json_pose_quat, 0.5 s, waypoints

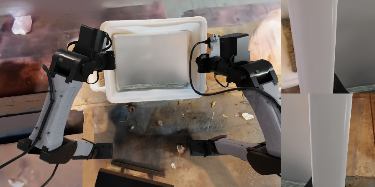R 352 -200 317, 63 20 -75, 12 -98 -16, 12. L 356 175 333, 56 -15 -82, -6 -99 14, 12. Camera 26 50 856, 33 0 -94, -3 -100 -1
{"right": {"position": [0.352, -0.200, 0.317], "rotation": [0.095, -0.935, -0.032, -0.341], "gripper": 0.012}, "left": {"position": [0.356, 0.175, 0.333], "rotation": [0.075, 0.953, -0.008, 0.293], "gripper": 0.012}}

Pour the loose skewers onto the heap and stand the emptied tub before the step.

{"right": {"position": [0.357, -0.205, 0.318], "rotation": [0.069, -0.933, -0.029, -0.353], "gripper": 0.000}, "left": {"position": [0.355, 0.175, 0.335], "rotation": [0.074, 0.952, -0.012, 0.296], "gripper": 0.000}}
